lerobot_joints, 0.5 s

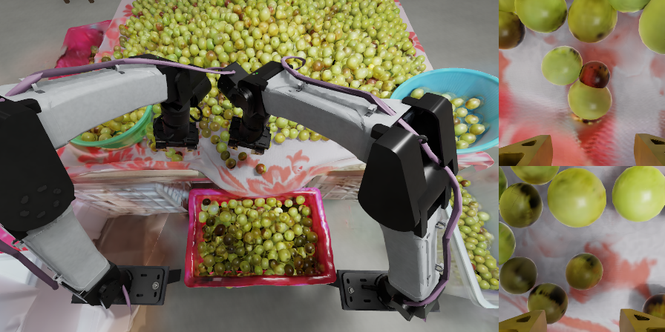R joints 42 130 110 -62 -7 51, 339 24 440, 3 19 -98, -15 -97 -19, 38. L joints -24 116 89 -71 -15 -34, 335 210 447, -2 29 -96, 15 -94 -29, 42. Camera 55 -1 940, 42 2 -91, 2 -100 -2
{"right_j1.pos": 41.8, "right_j2.pos": 129.8, "right_j3.pos": 110.0, "right_j4.pos": -61.5, "right_j5.pos": -7.1, "right_j6.pos": 51.3, "right_grip.pos": 40, "left_j1.pos": -23.8, "left_j2.pos": 116.0, "left_j3.pos": 88.6, "left_j4.pos": -70.8, "left_j5.pos": -15.4, "left_j6.pos": -33.6, "left_grip.pos": 45}

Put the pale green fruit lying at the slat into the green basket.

{"right_j1.pos": 41.6, "right_j2.pos": 130.1, "right_j3.pos": 110.0, "right_j4.pos": -61.6, "right_j5.pos": -7.4, "right_j6.pos": 51.4, "right_grip.pos": 40, "left_j1.pos": -23.9, "left_j2.pos": 116.7, "left_j3.pos": 88.6, "left_j4.pos": -70.7, "left_j5.pos": -16.1, "left_j6.pos": -33.8, "left_grip.pos": 46}
